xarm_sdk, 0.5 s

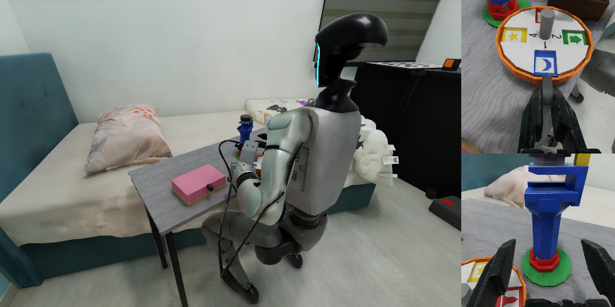R 299 -59 188, 90 43 -4, 43 -90 0, 75. L 187 74 131, 48 -68 -55, -84 -55 -4, 10. Camera -272 501 563, 70 -51 -49, -59 -81 0
right.set_servo_cartesian([298.8, -58.5, 188.0, -178.9, -87.5, 24.4])
right.set_gripper_position(805)
left.set_servo_cartesian([187.4, 73.9, 131.4, -176.0, -56.3, -60.0])
left.set_gripper_position(107)

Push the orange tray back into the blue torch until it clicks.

right.set_servo_cartesian([299.1, -58.4, 188.0, -180.0, -87.5, 25.5])
right.set_gripper_position(814)
left.set_servo_cartesian([203.1, 99.5, 151.4, -170.6, -53.7, -70.3])
left.set_gripper_position(0)
